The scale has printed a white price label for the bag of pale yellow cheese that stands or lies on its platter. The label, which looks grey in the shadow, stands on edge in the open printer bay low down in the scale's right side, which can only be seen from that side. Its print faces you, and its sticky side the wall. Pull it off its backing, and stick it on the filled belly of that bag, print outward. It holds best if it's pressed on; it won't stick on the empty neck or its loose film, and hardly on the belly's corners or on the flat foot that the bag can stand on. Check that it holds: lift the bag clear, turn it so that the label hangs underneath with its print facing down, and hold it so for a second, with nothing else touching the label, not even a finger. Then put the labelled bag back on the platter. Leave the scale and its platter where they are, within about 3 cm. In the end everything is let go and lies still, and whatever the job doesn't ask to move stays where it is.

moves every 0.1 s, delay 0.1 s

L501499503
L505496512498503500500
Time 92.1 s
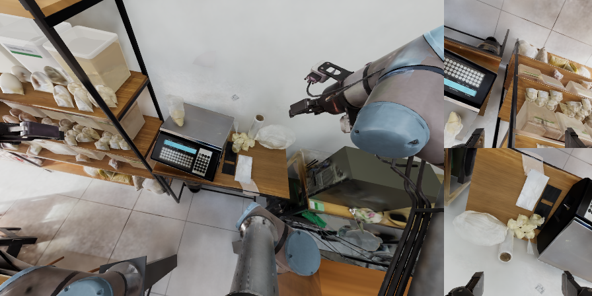C557 R572587343491587548401500483088 L391589310493588548401501484087

L511492525496507501500
L519487543494512501500
L527485562491516501500
L536487581489520501500
L543491598487524501500
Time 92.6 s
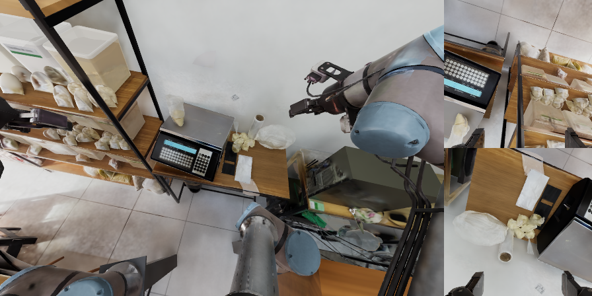C557 R572587343491587548401500483088 L395587319496590544400499492087

L550500613486527500500
L540503591489522500500
L544513599489523499500
L548524606488525499500
L555538619487528498500
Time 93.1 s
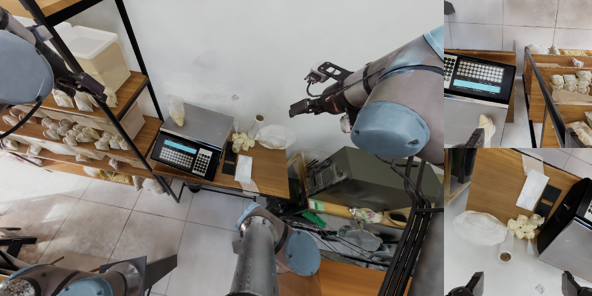C557 R572587343491587548401500483088 L408587348505595532401499517087

L545534596490523498500
L547546599490524497500
L549557598490524496500
L552570601490525495500
L541558579492519496500
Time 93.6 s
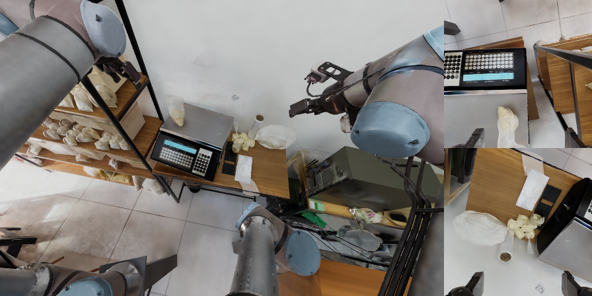C557 R572587343491587548401500483088 L423598378513597518409505541087

L540564574492519496500
L537565567493518496500
L536567561493517496500
L532562553494515496500
L525550540495511496500
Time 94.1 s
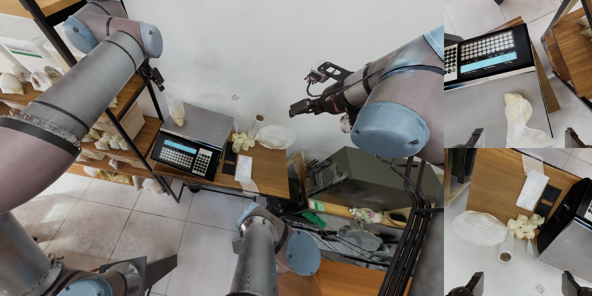C557 R572587343491587548401500483088 L436618401520598506419513558087

L517534526497508497500
L510520515498505498500
L506510508
L503505504
L502502502
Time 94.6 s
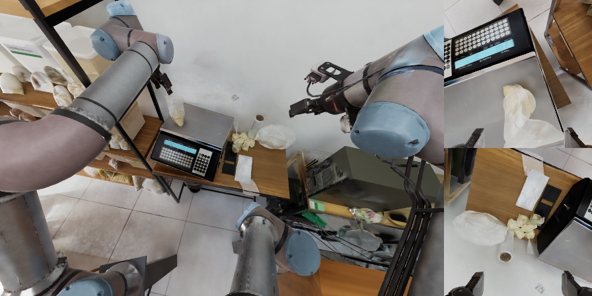C557 R572587343491587548401500483088 L441628409523597501425517564087

L501501501
hold
R501502503
R502509510500498501500
R505519522501495502500
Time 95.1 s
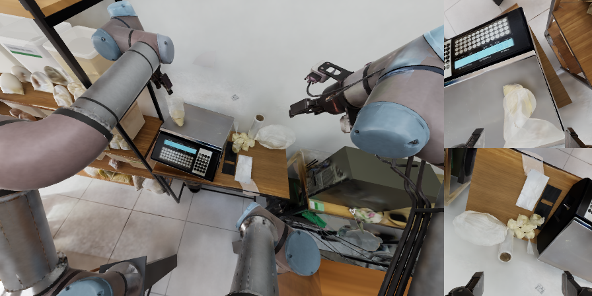C557 R572587343492587548401500483088 L441628409523597501425517564087

R506534535501491503500
R507549548502487504500
R507566558503484505500
R505582565504481506500
R500598567505479507500
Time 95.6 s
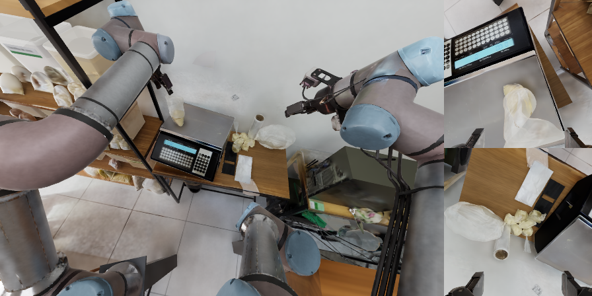C557 R574598354484586549404497474088 L441628409523597501425517564087

R493611565506477508500
R492589548505482507500
R485597542506481507500
R477605534507480508500
R467618527509478509500
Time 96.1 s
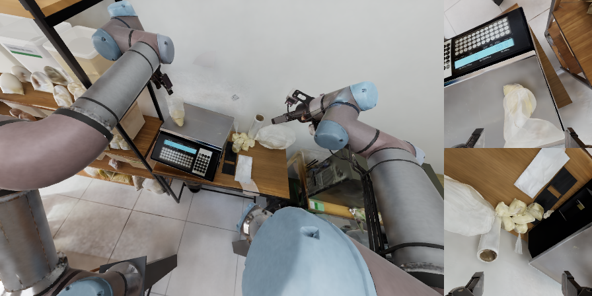C557 R574626372468581548412492454088 L441628409523597501425517564087

R471595518507482508500
R463599509509481508500
R455599498510481509500
R445603487512479510500
R436602476513479511500
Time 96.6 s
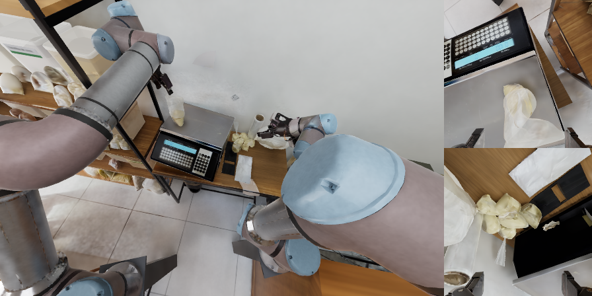C557 R564658377451574547424490436088 L441628409523597501425517564087

R430595464514479511500
R427582455515481511500
R428568449515482511500
R431553446514484510500
R436539447513486510500
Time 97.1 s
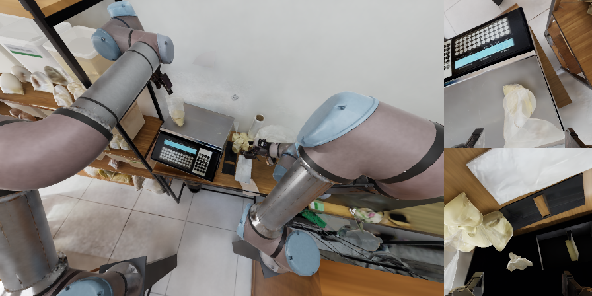C557 R544685368434561545440493420088 L441628409523597501425517564087

R443527450512489509500
R452518456510491507500
R462511464508493506500
R473506473506495504500
R482503483504497503500
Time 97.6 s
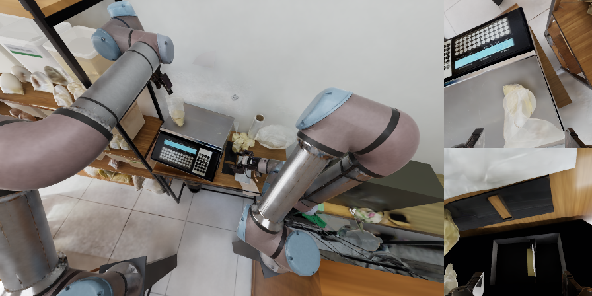C557 R528694354425549543450499414088 L441628409523597501425517564087

R490501490502498502500
R494501495
R497500497
R498500498
hold
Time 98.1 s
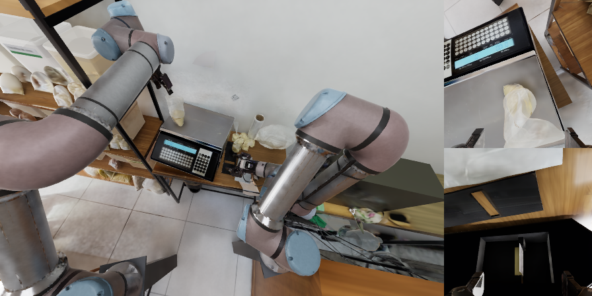C557 R524694351423547543451500413088 L441628409523597501425517564087

hold
hold
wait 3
R497504503501498501460 L502506500500500500482
R493508506502497502460 L503512500499501500482
R490512508502495503460 L504518500499502500482
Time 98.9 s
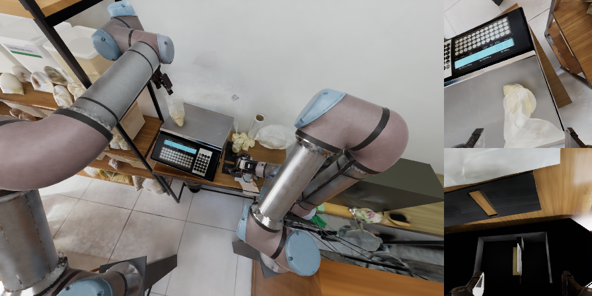C557 R524694351422546542452499412088 L441628409523597501425517564087

R488515510502494503490 L505522500499503500490
R489513509502495503460 L505521500498503499500
R489513509502495503464 L505521500498503499500
R489512508502495503478 L505521500498503499500
R489512508502495503478 L505521500
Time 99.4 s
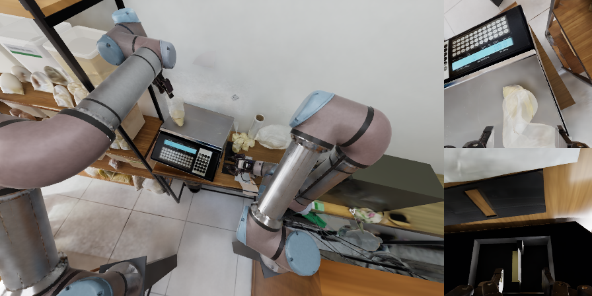C557 R520698353419543539457500410044 L442633409524597500427518566069

R490512508502495503485 L505520500
R490511508502495503500 L505519500499502499500
R491510507501496503500 L504517500
R493508506501497502500 L504515499
R493506505501497502500 L503514499499502500500
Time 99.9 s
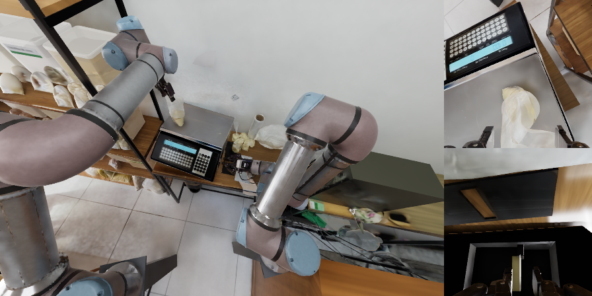C557 R517702355415540535461500408026 L443638409524597498428519567069

R493505504 L503513499
R493504504 L503512500
R494504503501498501500 L503512500499502500500
R494503503 L503511500
R495502503 L503510500
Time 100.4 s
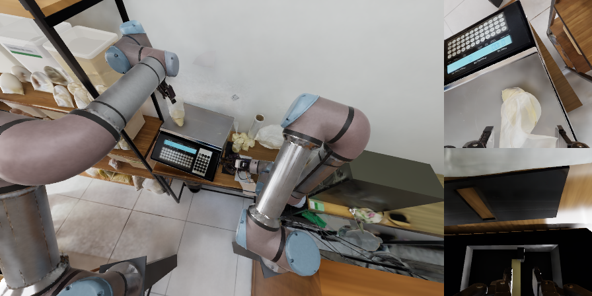C557 R515703356414538534464500407026 L444641409524597497429520568069

R495502503500498500500 L503509500
R496502503 L502509499499501499500
R496502502 L502508499
R496502502 L502508499
R497501502 L501507500
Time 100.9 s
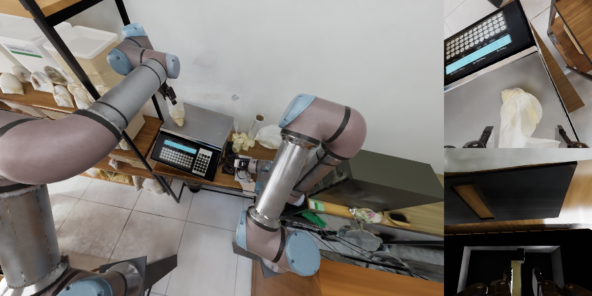C557 R514704357413538532465500406026 L444643409525597497430520569069

R497502502500499500500 L501507500
R497501502 L501507500
R497501502 L501507500499501500500
R497501502 L501507500
R497501502500499501500 L501507500
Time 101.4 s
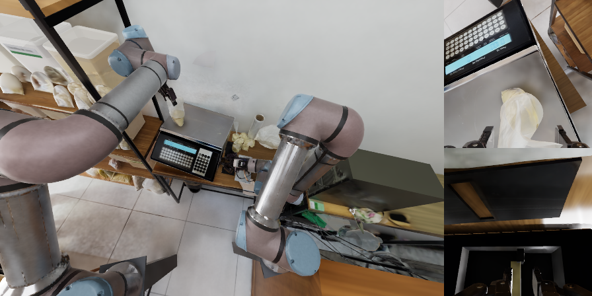C557 R512704357413538531466500406026 L445645409525597496430521569069

R497501502 L501506499
R497501502 L501505500
R497502501 L502505500
R498501501 L502505500
L502505500
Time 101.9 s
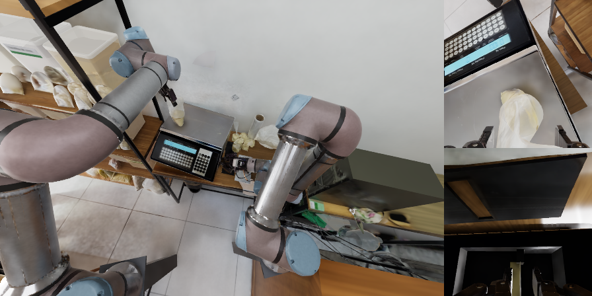C557 R511705358412537531467500406026 L445646409525597496431521569069

L502504499
L501503499
L501503499
hold
hold
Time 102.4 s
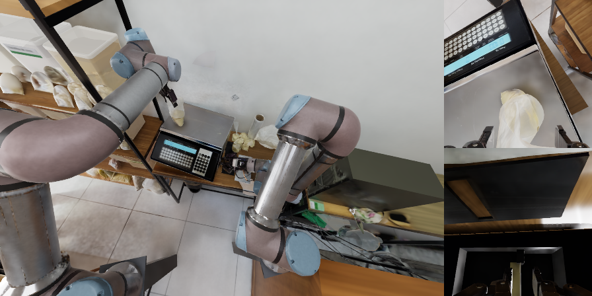C557 R511705358412537531467500406026 L445647409525597495431521569069

hold
hold
hold
hold
R500500500501499500474 L500499500500500500460
R500500500501499500474 L500499500500500500460
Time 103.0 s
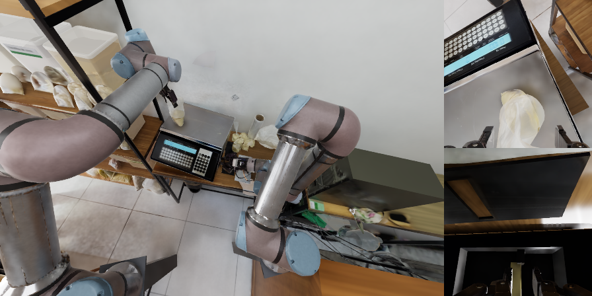C557 R511705358412537531467500406026 L445647409525597495431521569069

R500500500501499500474 L500499500500500500460
hold
R501500501500500500484 L500499500500500500460
L500499501500500500460
L500499501500500500470
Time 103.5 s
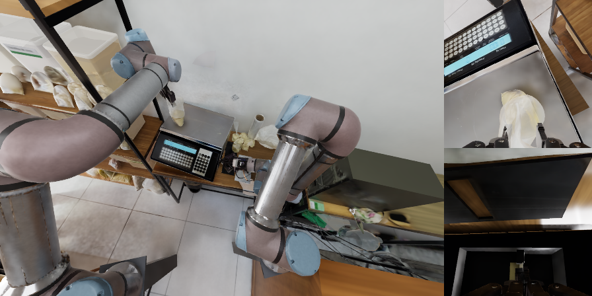C557 R511705358412537530468500405002 L445647409525597495431521569029

L500499501500500500470
L500500500500500500483
L499501500500500500495
hold
hold
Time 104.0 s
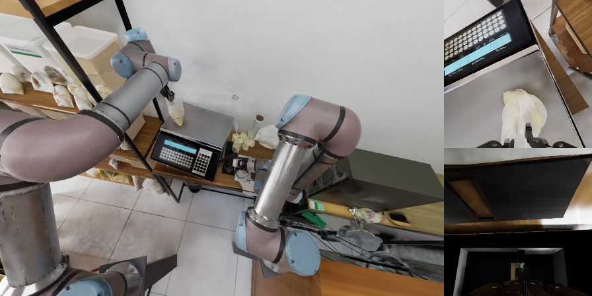C557 R511705358412537530467500405002 L445647409525597495431521569003

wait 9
L500488500
L500477500
L506466498500502500497
L513458497501503501497
L527456493503506501497
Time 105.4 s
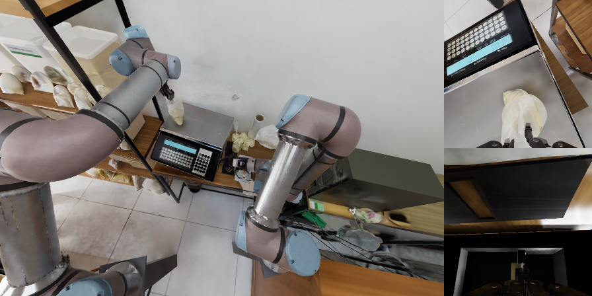C557 R511705358412537530467500405002 L445644409525597495431522569002

L540455489504508502497
L540463489504508502497
L537471490504508502497
L532477491503506502497
L528482492503506501497
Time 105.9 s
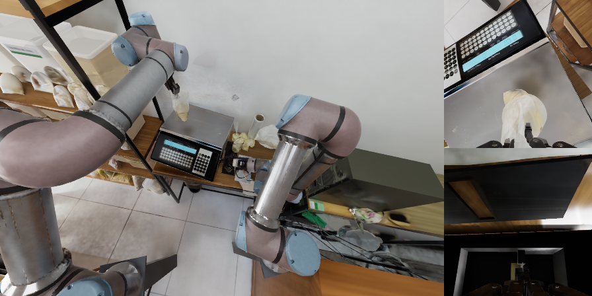C557 R511705358412537530467500405002 L455633406523597496436518575002

L526484493503505501497
L525485493503505501497
L524487493503505501497
L520489494502504501497
L520489495502504501497
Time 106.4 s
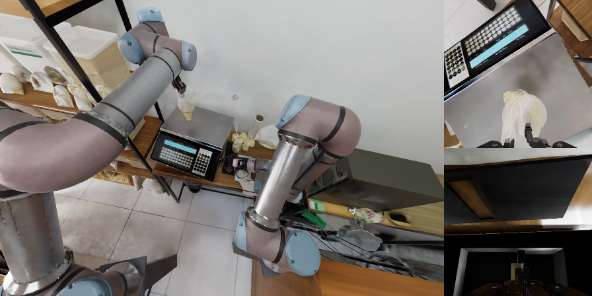C557 R511705358412537530467500405002 L462629404522598497440515578002

L520489495502504501497
L521489494502504501497
L522487494502504501497
L523487494502505501497
L523486494503505501497
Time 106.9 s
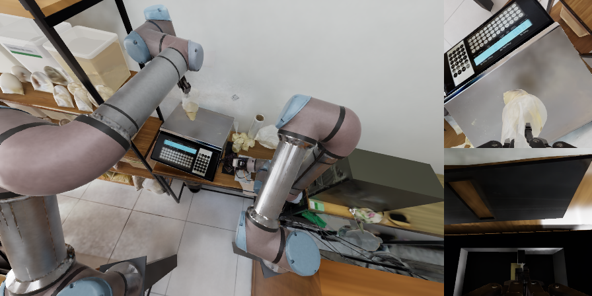C557 R511705358412537530467500405002 L468627403520598498443514581002

L523486493503505501497
L520488494502504501497
L520488494502504501497
L521489494502504501497
L522488494502504501497
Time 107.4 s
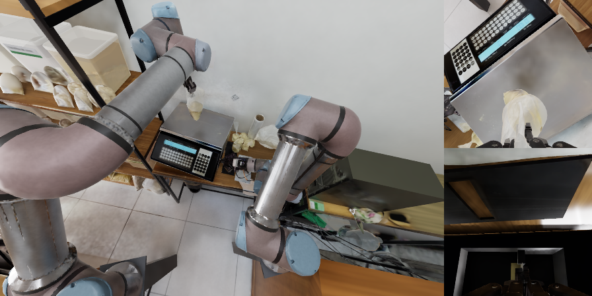C557 R511705358412537530467500405002 L474624401519598499446511584002

L523486494503504501497
L523486494503504501497
L523486494503505501497
L522487494503505501497
L520488495502504501497
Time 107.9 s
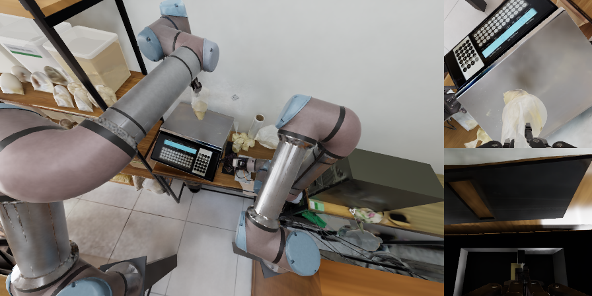C557 R511705358412537530467500405002 L480622399518598500450509586002

L519488495502504501497
L517489495502503501497
L516489495502503501497
L515490495502503500497
L514490496502503500497
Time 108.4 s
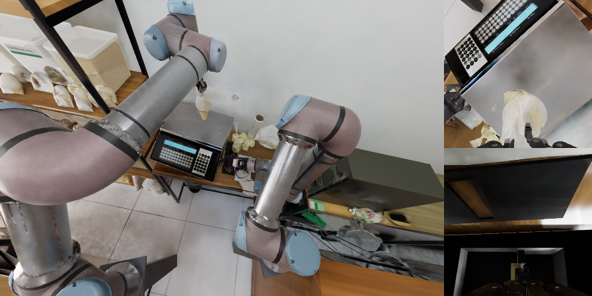C557 R511705358412537530467500405002 L486619398517599502453507588002

L513491496501503500497
L512491497
L511492497
L510493497501502501497
L509495497
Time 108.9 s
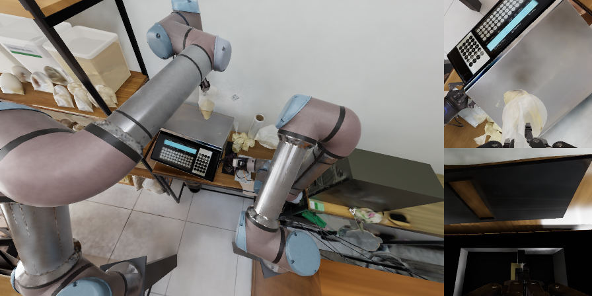C557 R511705358412537530467500405002 L489617397517599502455506589002

L508496498
L508496498
L507496498501501500497
L507496498
L506496498
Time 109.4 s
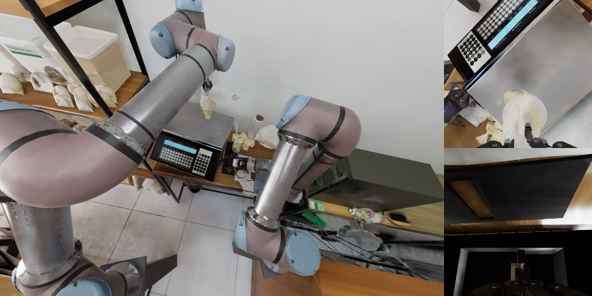C557 R511705358412537530467500405002 L491616396516599503457505590002

L506496498
L505496498501501500497
L505495498
L505495499
L505495498
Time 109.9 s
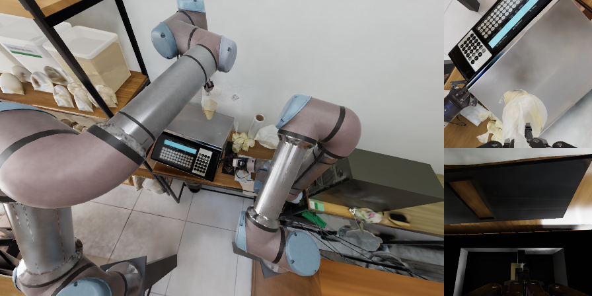C557 R511705358412537530467500405002 L493616396516599503457504590002

L505495499501501500497
L505495499
L505495499
L505495498501502500497
L504495499
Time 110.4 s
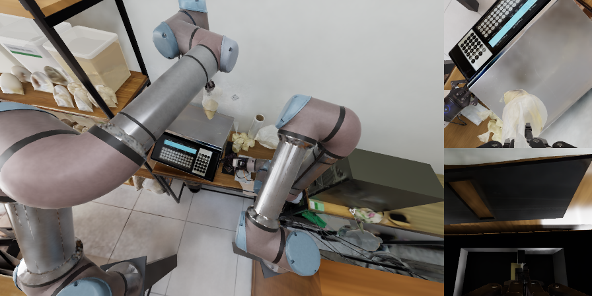C557 R511705358412537530467500405002 L494616395516599503458504591002

L503496499
L502496499
L501496499
L501496499
L501496499
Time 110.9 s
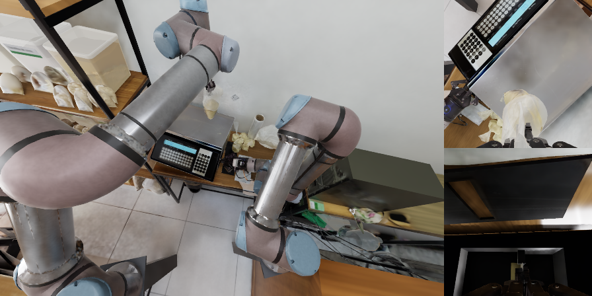C557 R511705358412537530467500405002 L494616395516599503459504591002

L501497499
L501498500
hold
hold
hold
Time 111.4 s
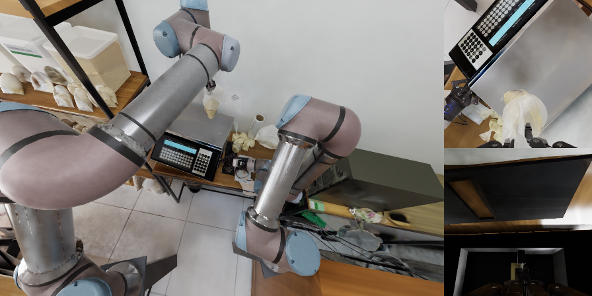C557 R511705358412537530467500405002 L495615395516599504459503591002

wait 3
R505499498
R511499496
R517498494
R516498495
R517496495
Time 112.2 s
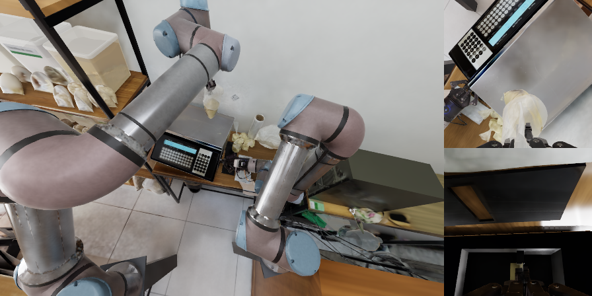C557 R513705357412537530467500405002 L495614395516599504459503591002

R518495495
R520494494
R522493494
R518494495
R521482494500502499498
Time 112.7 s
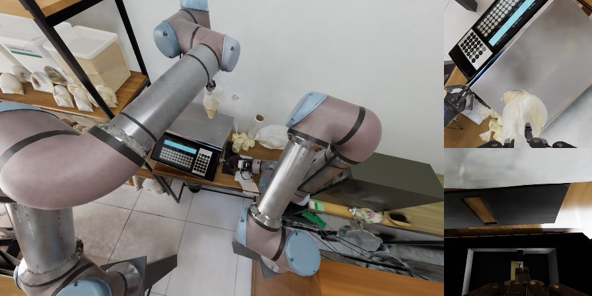C557 R519704355412537530467500405002 L495615395516599504459503591002

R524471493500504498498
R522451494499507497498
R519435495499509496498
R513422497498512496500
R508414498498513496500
